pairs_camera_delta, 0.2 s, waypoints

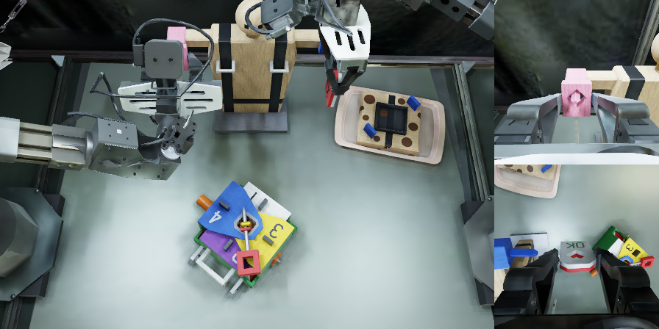R 136 -130 665, 0 58 81, 1 81 -58, 40. L -116 -174 713, -2 -79 61, 100 -1 2, 36. Camera 808, 0 -40 -92

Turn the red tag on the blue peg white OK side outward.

R: position x=-2 y=+2 z=-1 rotation rx=+0.3 ry=+5.8 rz=+8.4 grip=-40 | L: position x=+0 y=+0 z=+0 grip=-36
